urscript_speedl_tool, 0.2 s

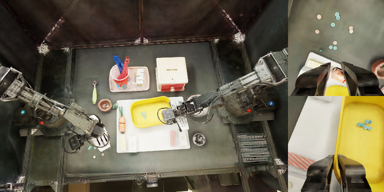R 105 925 220, -53 83 -16, -32 -2 95, 5. L -187 876 146, -2 100 1, -49 -1 87, 19. Camera 976, -1 93 36, 100 1 0

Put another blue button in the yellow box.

speedl(in_tool([0.000, 0.000, 0.000, 0.00, 0.00, 0.00]), a=5) # right
rq_move(255) # right
speedl(in_tool([0.133, -0.015, 0.042, 0.01, -0.02, 0.28]), a=5) # left
rq_move(169) # left
